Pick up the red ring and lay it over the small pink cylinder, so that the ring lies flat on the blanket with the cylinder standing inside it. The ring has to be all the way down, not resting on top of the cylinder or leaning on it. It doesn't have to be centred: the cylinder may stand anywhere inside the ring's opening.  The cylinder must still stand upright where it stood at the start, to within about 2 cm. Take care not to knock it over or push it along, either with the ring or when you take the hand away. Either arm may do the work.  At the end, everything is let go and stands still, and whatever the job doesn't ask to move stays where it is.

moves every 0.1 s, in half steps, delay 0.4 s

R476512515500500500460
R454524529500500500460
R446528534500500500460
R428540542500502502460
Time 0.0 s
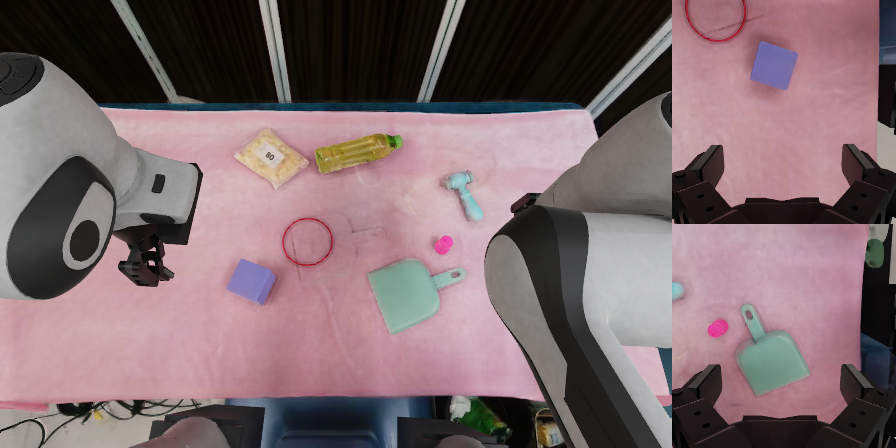C569 R563638288501600497494497400085e556553172 L441639297501600496494496400085e431552181

R422548549498502502470
R415552554498504502483
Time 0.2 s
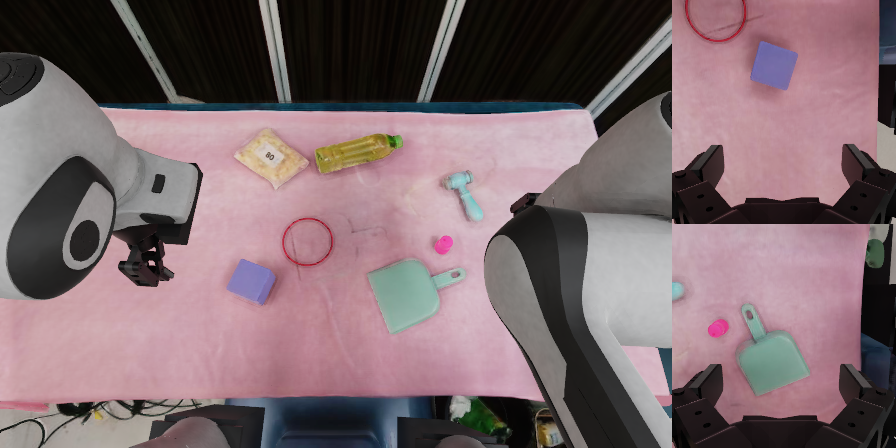C569 R563638289501600498494498400076e556552172 L441639297501600496494496400085e431552181

R430546546
R428544548496504503500
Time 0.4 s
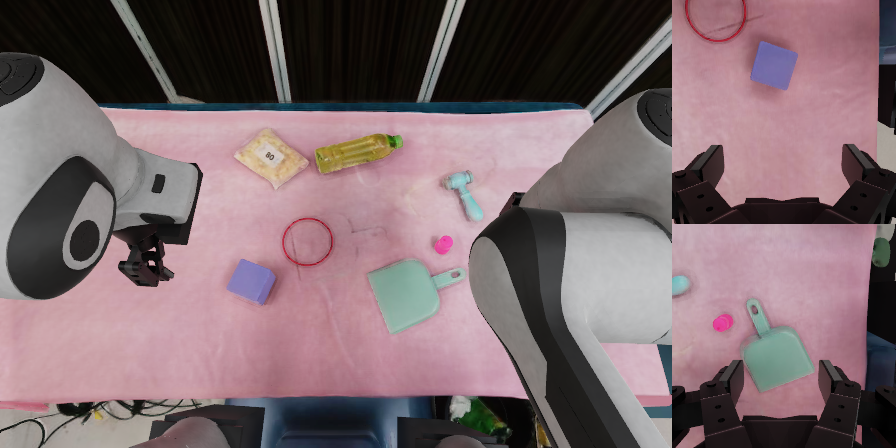C569 R558640291502600499495499400042e556551174 L441639297501600496494496400085e431552181

R425542551496504503500
R417544556
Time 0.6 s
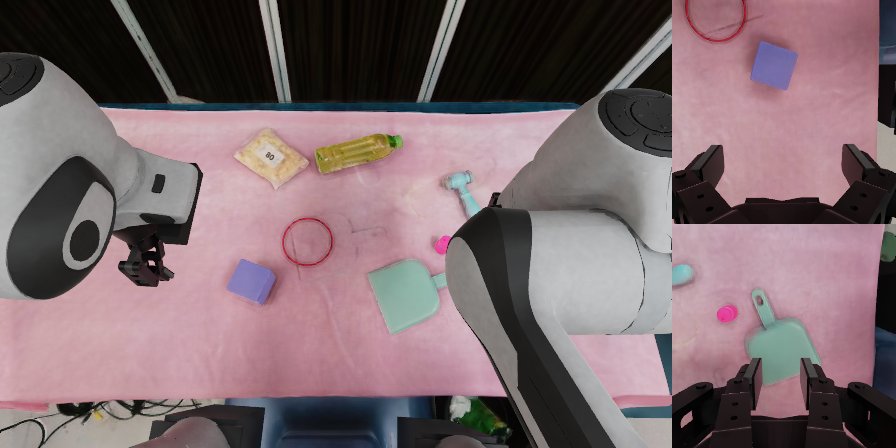C569 R553643294502600500495500400025e556550178 L441639297501600496494496400085e431552181

R427540550
R423544549
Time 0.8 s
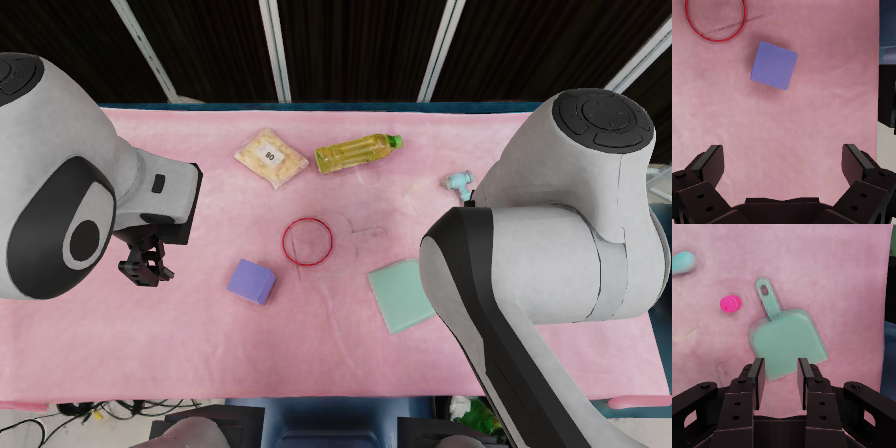C569 R549645296502600500495500400025e556549181 L441639297501600496494496400085e431552181

R421546551
R415548554
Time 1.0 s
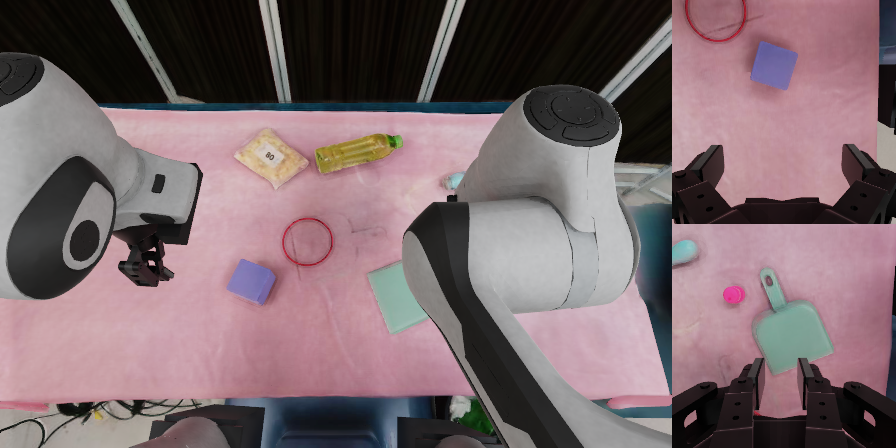C569 R544648300502600500495500400025e555547187 L441639297501600496494496400085e431552181

R426542547
R422544549498502504500
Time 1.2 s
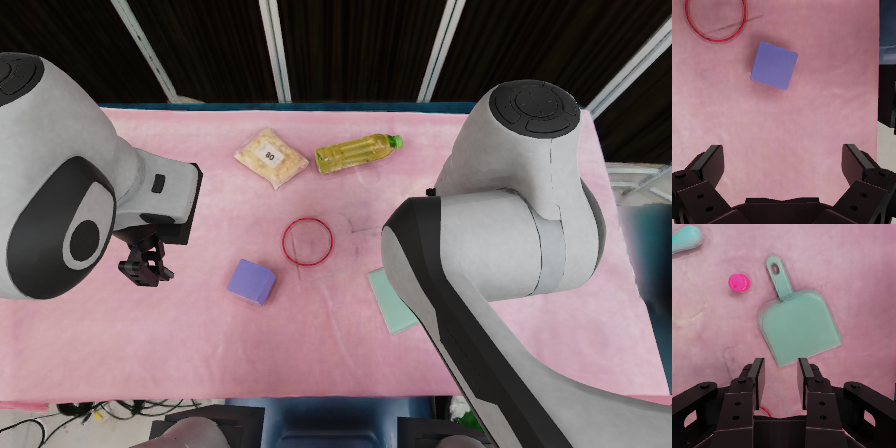C569 R539650303502600499495500400025e555546192 L441639297501600496494496400085e431552181

R419546551
R415548554
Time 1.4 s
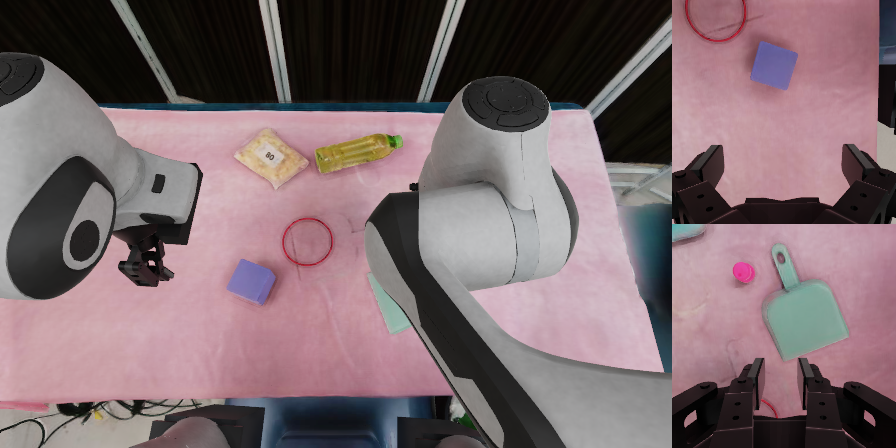C569 R536652305502600500495500400025e554545196 L441639297501600496494496400085e431552181

R428542546
R428546548
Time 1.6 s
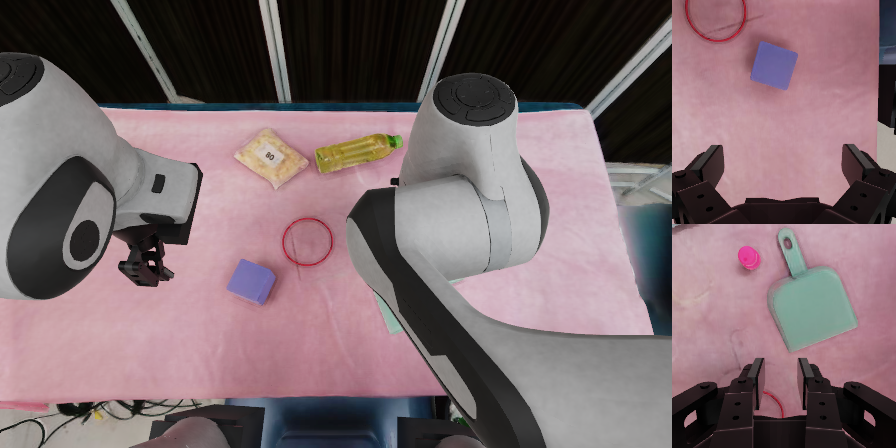C569 R530655309502600499495499400025e554544202 L441639297501600496494496400085e431552181

R427548552
R421552557
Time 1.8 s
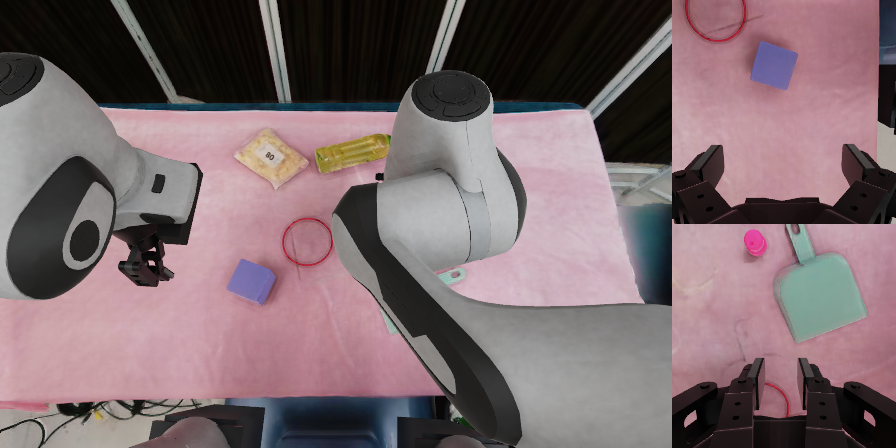C569 R524657312501600500495500400025e553544208 L441639297501600496494496400085e431552181

R432546548
R429552550500502500500
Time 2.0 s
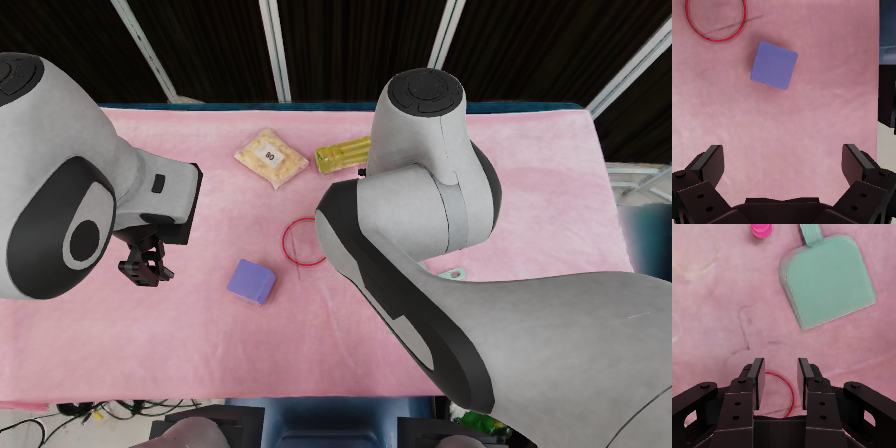C569 R519659315500600499495499400025e552544213 L441639297501600496494496400085e431552181

R429556550
R425560553
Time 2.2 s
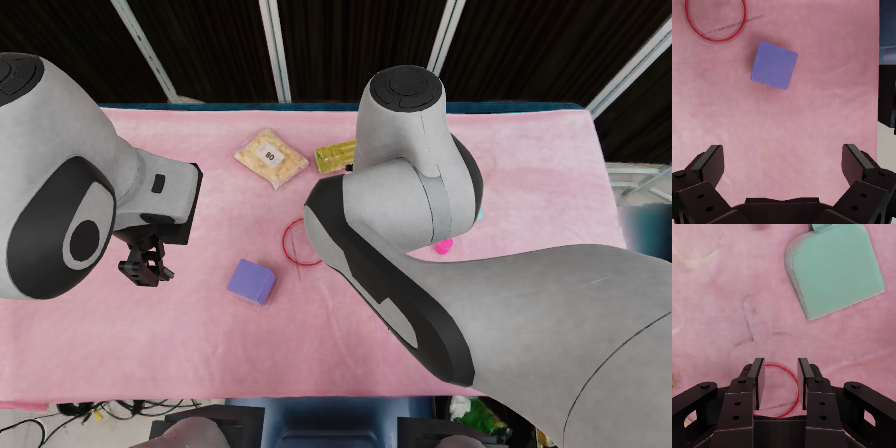C569 R516661317500600499495499400025e551545217 L441639297501600496494496400085e431552181

R436554545
R434560544
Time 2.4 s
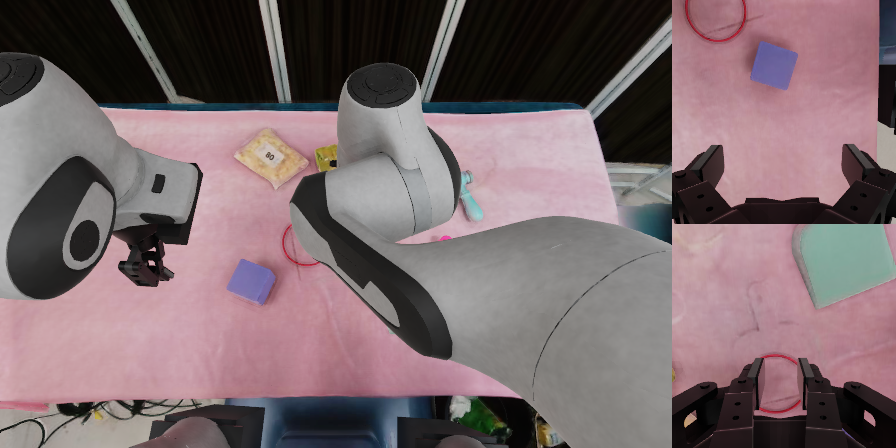C569 R510664321500600499495499400025e550546224 L441639297501600496494496400085e431552181

R434566546
R429574550
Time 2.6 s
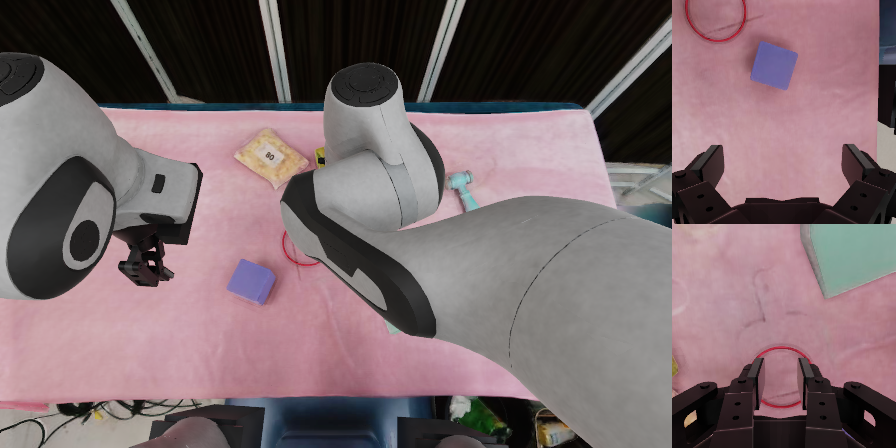C569 R505667324500600500495500400025e549547229 L441639297501600496494496400085e431552181

R440566543
R445576540
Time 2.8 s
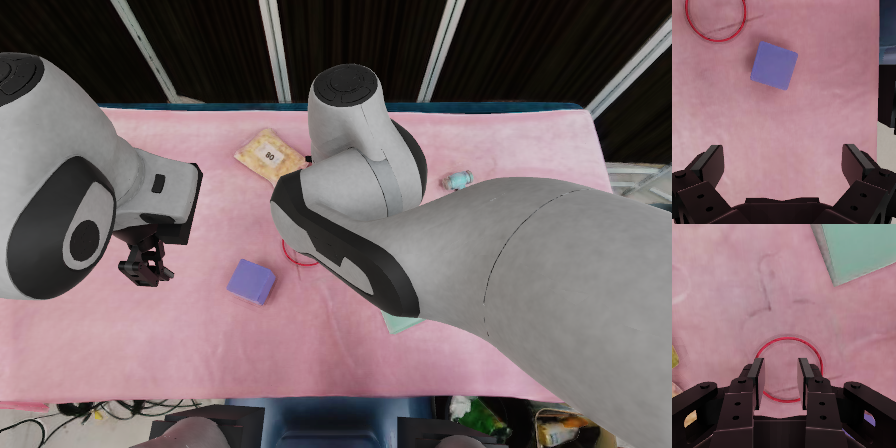C569 R501671326500600500495500400025e548549234 L441639297501600496494496400085e431552181

R449582538
R453586537
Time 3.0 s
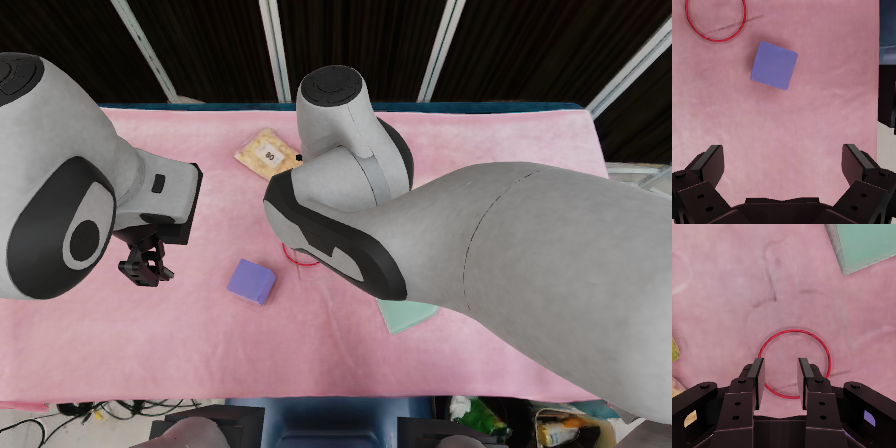C569 R497674329500600500495500400025e547551240 L441639297501600496494496400085e431552181

R458580533
R466574528
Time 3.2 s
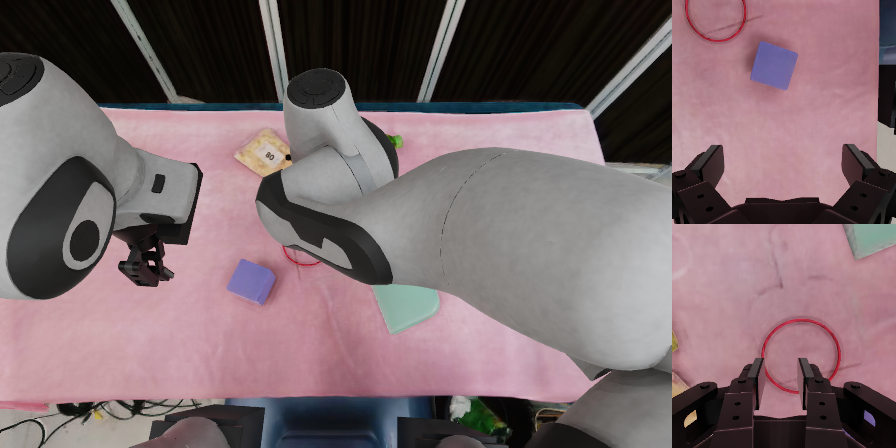C569 R493679331500600499495499400025e546554245 L441639297501600496494496400085e431552181

R477566523
R483556520
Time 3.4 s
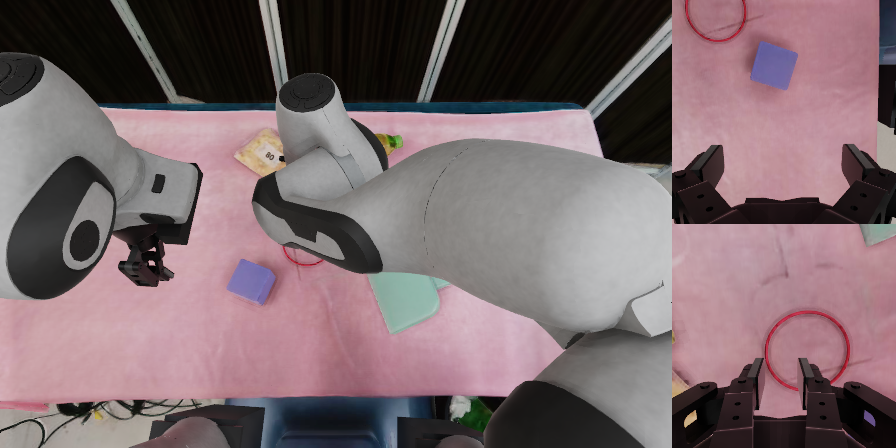C569 R490684333500600499495499400025e544557250 L441639297501600496494496400085e431552181

R488548517
R488540515
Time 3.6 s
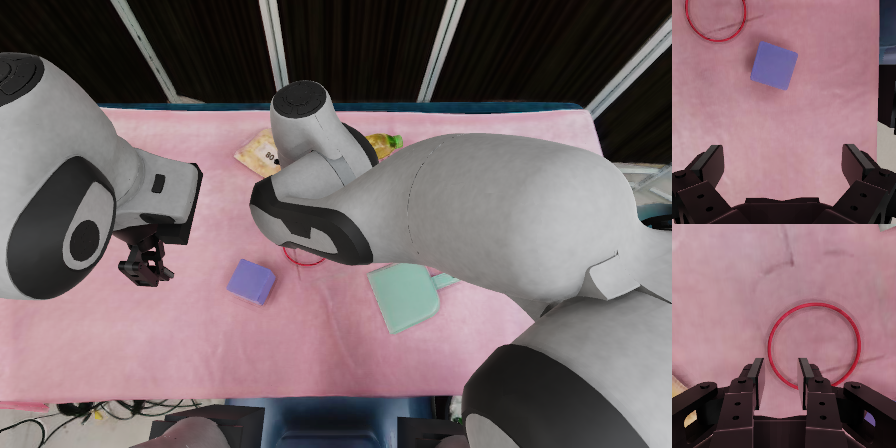C569 R488689334500600499495499400025e543560254 L441639297501600496494496400085e431552181

R488536513
R489534511
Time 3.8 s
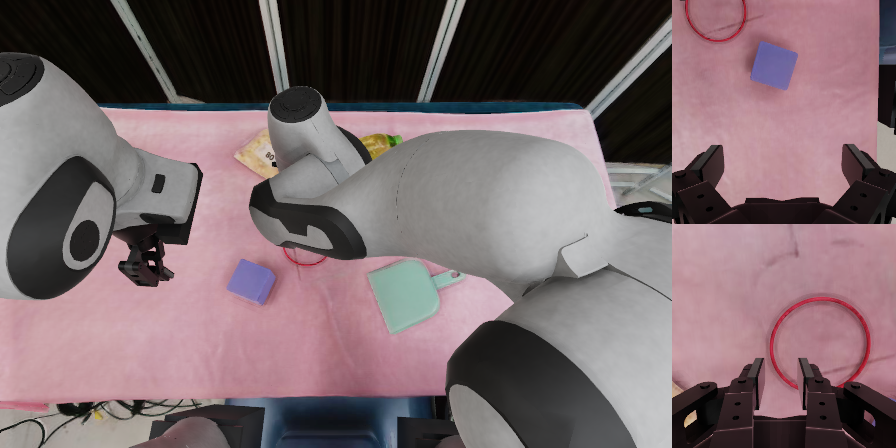C569 R487693335500600498495498400025e542562256 L441639297501600496494496400085e431552181

R489534511
R491536511
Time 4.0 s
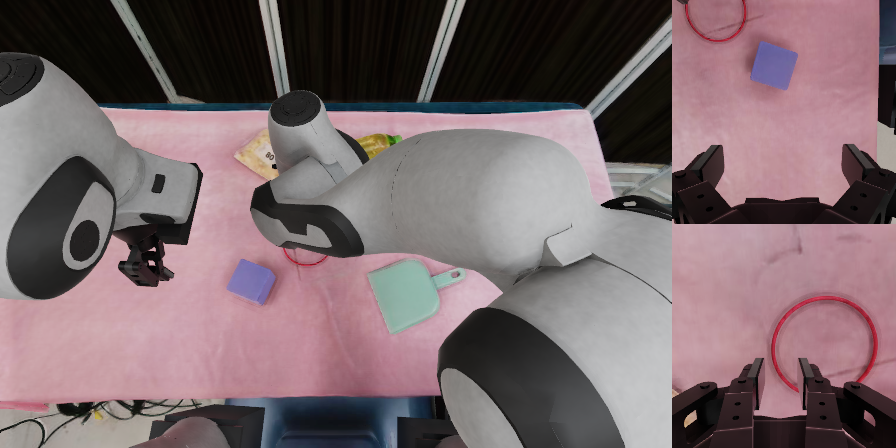C569 R486695335500600498495498400025e542563258 L441639297501600496494496400085e431552181

R491532511
R493528511
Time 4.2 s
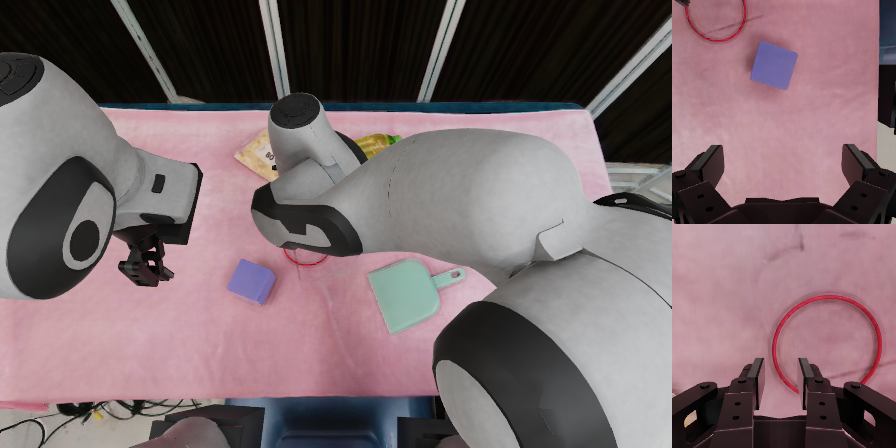C569 R486696336500600498495498400025e541564259 L441639297501600496494496400085e431552181

R493522511
R493518509
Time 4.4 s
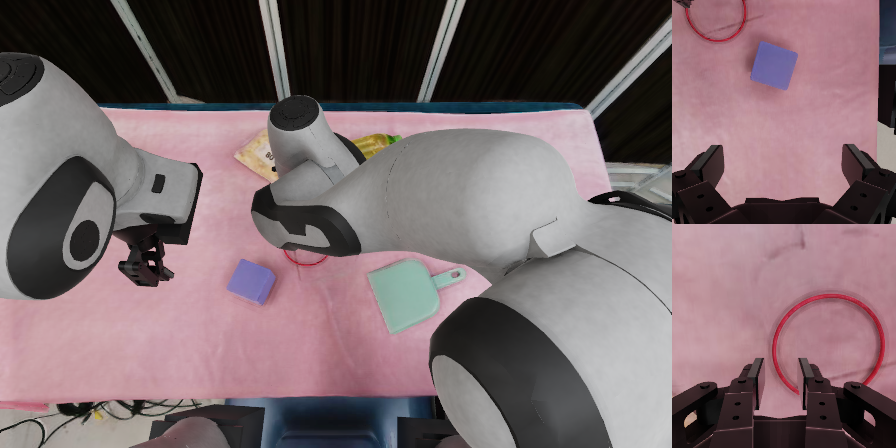C569 R486698336500600498495498400025e541565259 L441639297501600496494496400085e431552181

R493516509
R493516509
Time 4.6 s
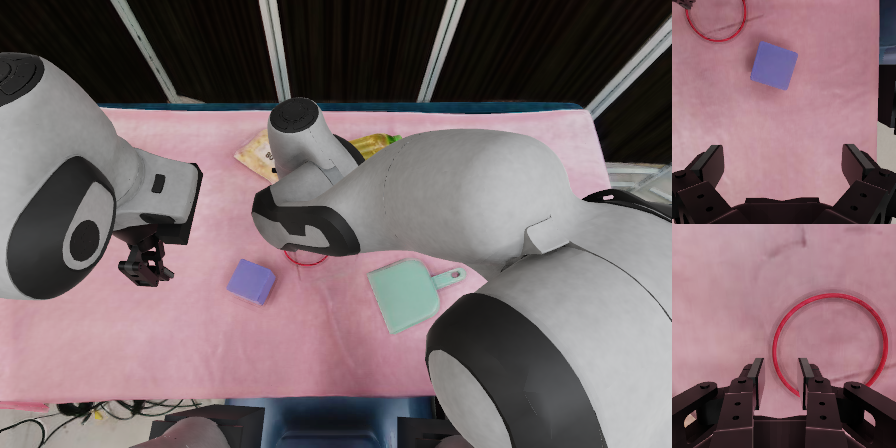C569 R486699336500600498495498400025e541565260 L441639297501600496494496400085e431552181

R493516509
R493516509
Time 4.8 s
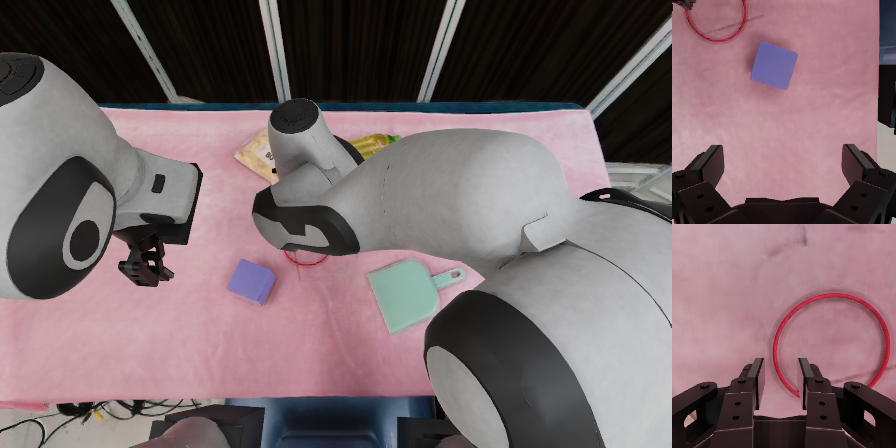C569 R486699336500600498495498400025e541566260 L441639297501600496494496400085e431552181

R493516507
R493516507
R493516505
R495514505
R497510506
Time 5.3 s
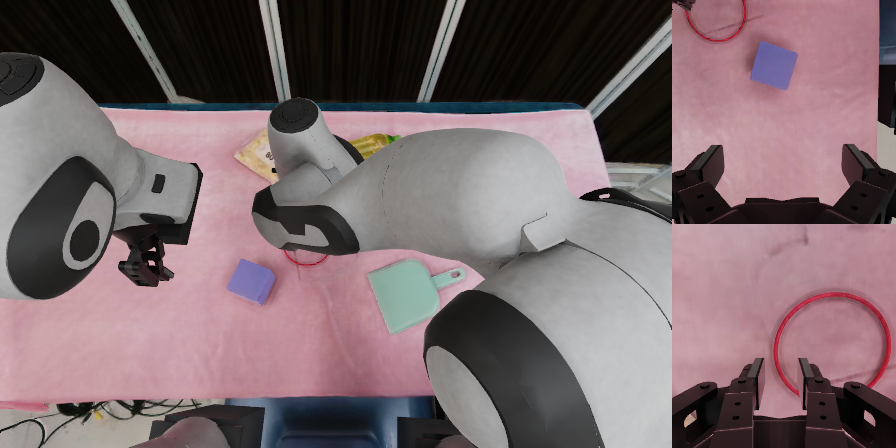C569 R486699336500600499495499400025e540566261 L441639297501600496494496400085e431552181

R497510508
R497510506
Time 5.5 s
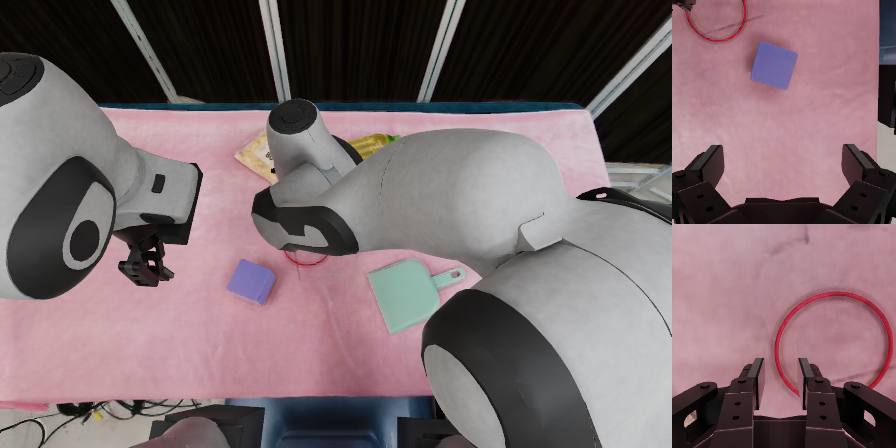C569 R485699336500600499495499400025e540566261 L441639297501600496494496400085e431552181

R497510506
R495510505
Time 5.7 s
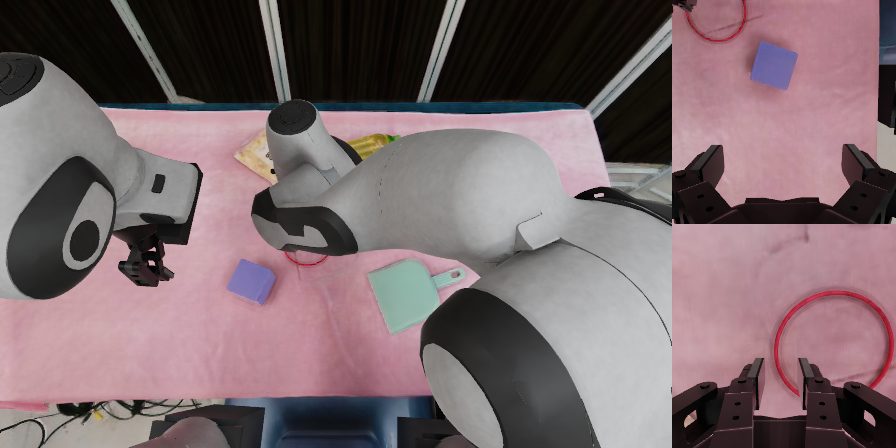C569 R485700336500600499495499400025e540566261 L441639297501600496494496400085e431552181

R495510505
R495510505
R495510505
R498510504
R498510504
R498508502
R498504502
hold
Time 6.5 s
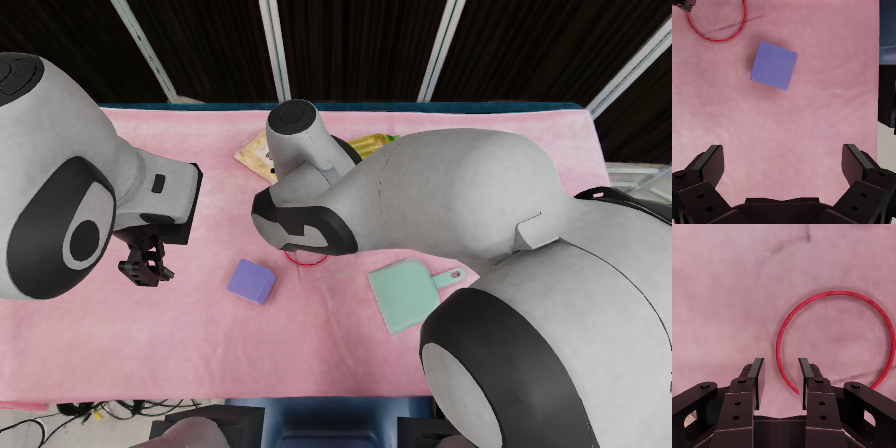C569 R485700337500600499495499400025e540566261 L441639297501600496494496400085e431552181

hold
hold
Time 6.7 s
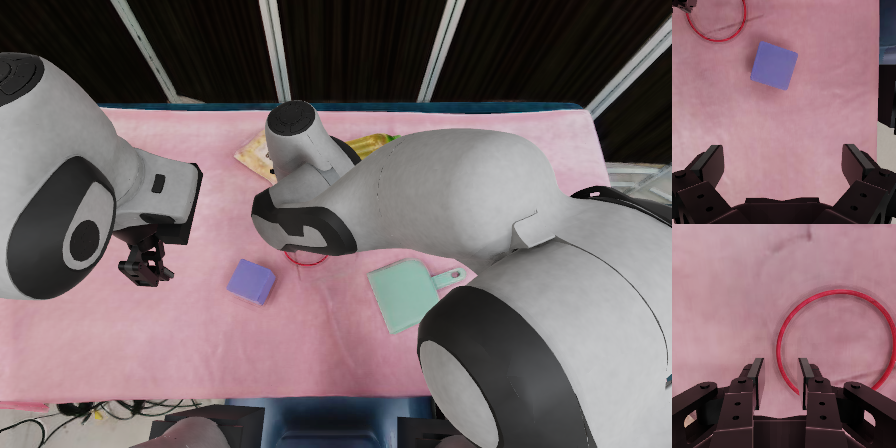C569 R485701337500600499494499400025e540567261 L441639297501600496494496400085e431552181

R506514503
R512526503
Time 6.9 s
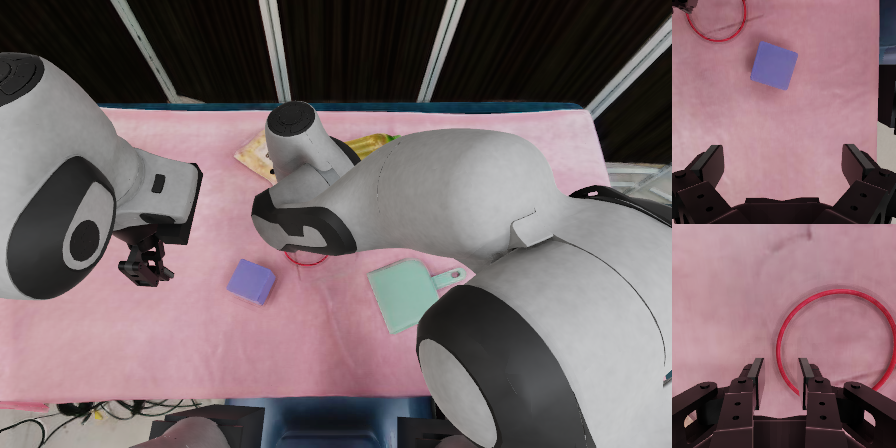C569 R485701337500600499494499400025e540567262 L441639297501600496494496400085e431552181

R512526503
R508530501
R504528500
R500524500
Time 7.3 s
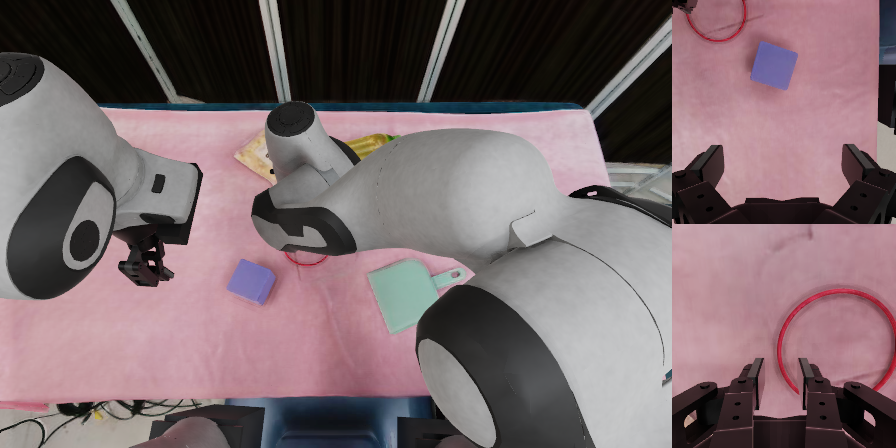C569 R485702337501600499494500400025e539567262 L441639297501600496494496400085e431552181

R498522500
R498514502
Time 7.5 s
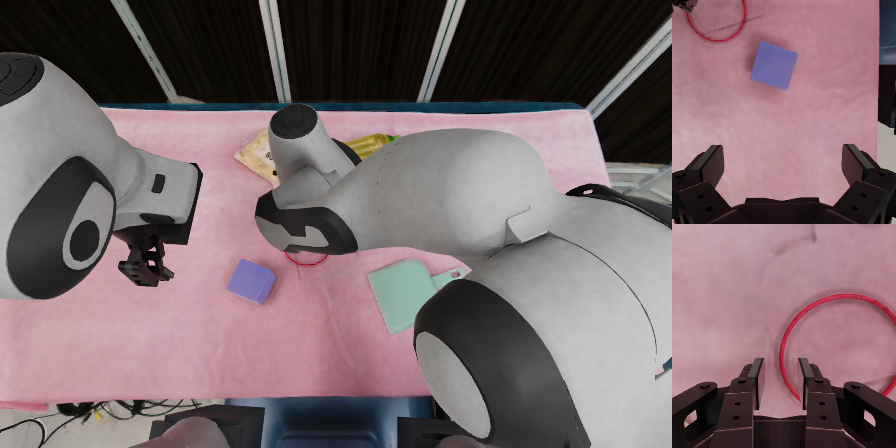C569 R486704337501600499494499400025e539568263 L441639297501600496494496400085e431552181

R498514502
R500514502
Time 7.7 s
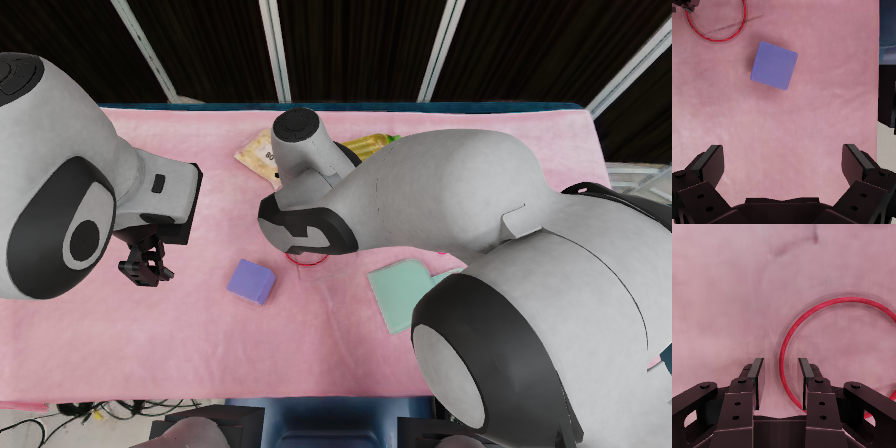C569 R486706337501600499494499400025e539569264 L441639297501600496494496400085e431552181

R500514502
R500510502
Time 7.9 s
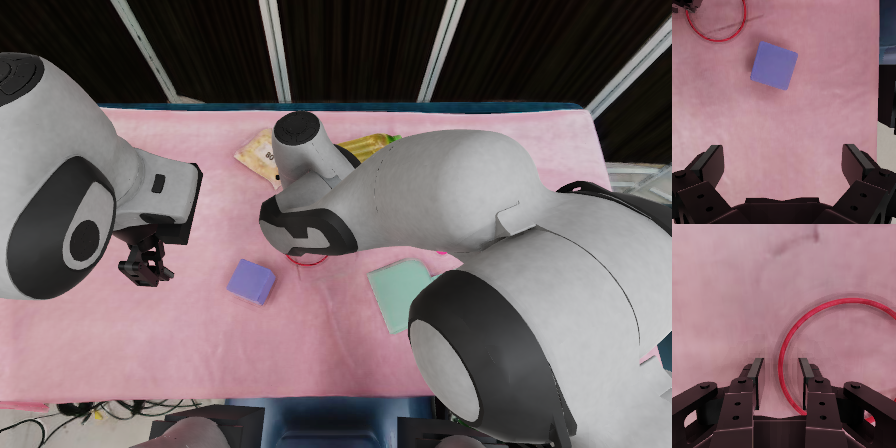C569 R486708337500600499494499400025e539570265 L441639297501600496494496400085e431552181

R500506502
hold
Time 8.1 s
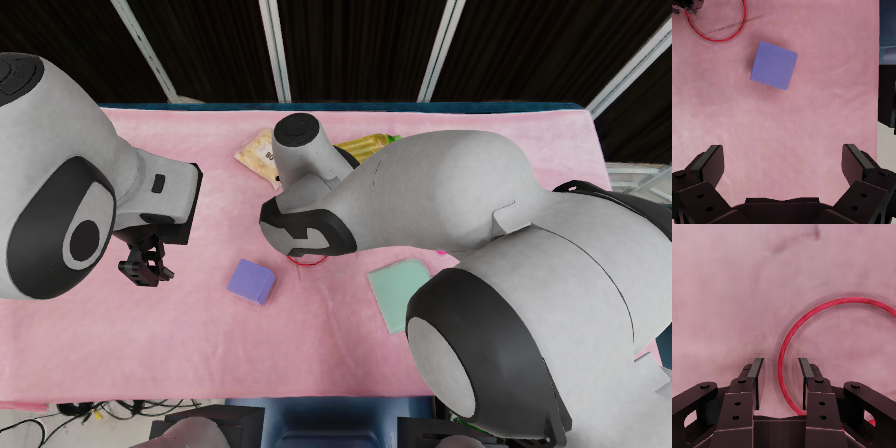C569 R486708337501600499494499400025e539570265 L441639297501600496494496400085e431552181

hold
hold
